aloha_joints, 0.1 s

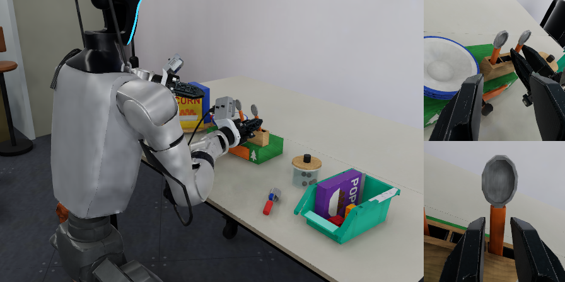R joints -29 -12 33 -4 -2 19 -36, 380 -52 104, 100 3 8, 0 -93 38, 18. L joints -27 38 16 -26 -81 63 5, 314 88 160, 69 -69 -22, -54 -69 47, 33. Camera -430 -789 526, 61 68 -40, 75 -67 0
[-0.463, 0.662, 0.281, -0.452, -1.419, 1.104, 0.090, 0.40, -0.515, -0.209, 0.570, -0.066, -0.039, 0.328, -0.629, 0.22]

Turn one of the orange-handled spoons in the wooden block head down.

[-0.463, 0.662, 0.281, -0.452, -1.419, 1.104, 0.090, 0.40, -0.523, -0.203, 0.559, -0.048, -0.029, 0.321, -0.625, 0.22]
